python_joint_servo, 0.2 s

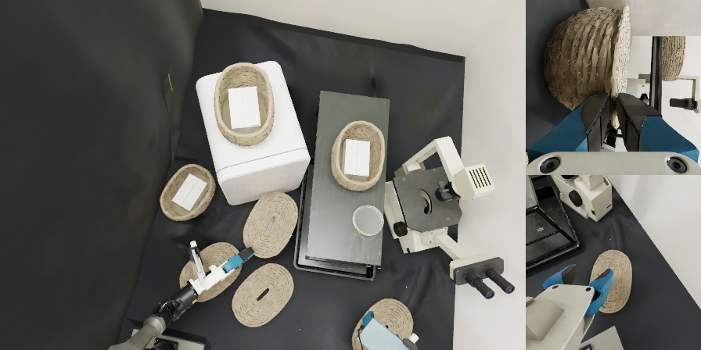R joints -35 45 -32 4 42 126, 206 -409 116, 52 -37 -77, -51 -86 7, 73. L joints -9 93 -19 36 -57 35, 368 25 97, 72 -66 -23, 17 -15 97, 7. Camera 306 -25 1232, 28 4 -96, 16 -99 0
right.servo_j([-0.614, 0.793, -0.566, 0.073, 0.734, 2.196])
right.gripper.move(0.073)
left.servo_j([-0.163, 1.632, -0.325, 0.630, -0.996, 0.610])
left.gripper.move(0.007)

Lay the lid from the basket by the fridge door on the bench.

right.gripper.move(0.072)
left.servo_j([-0.156, 1.598, -0.319, 0.639, -1.012, 0.587])
left.gripper.move(0.000)
